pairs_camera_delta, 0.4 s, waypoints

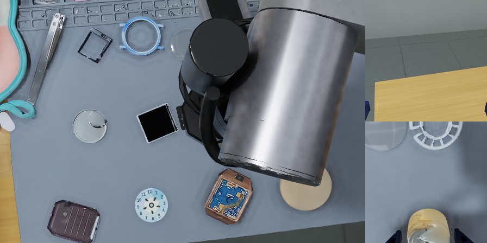R 57 -7 689, -7 1 100, 96 -25 7, 47. L -255 -224 474, 11 -94 31, 99 12 4, 103. Camera 703, 8 -1 -100

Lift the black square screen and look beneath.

R: position x=-6 y=+1 z=-28 rotation rx=+0.3 ry=-0.1 rz=-1.2 grip=+1
